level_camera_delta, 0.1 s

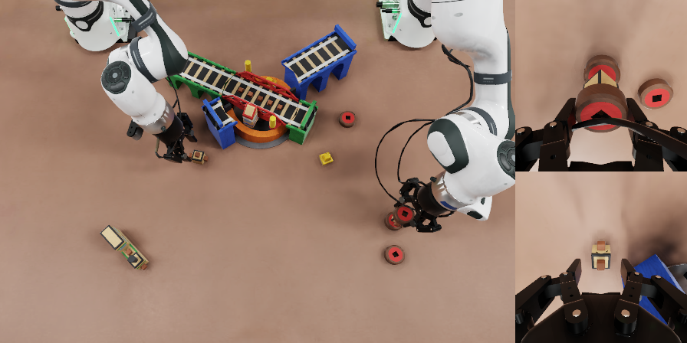R -209 994 415, 25 97 -6, 21 0 98, 58. L 368 972 219, -22 97 -7, 30 0 -95, 52. Camera 1059, -1 94 33, 100 1 0

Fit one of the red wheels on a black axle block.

R500500500500500500501 L500503498500500500460
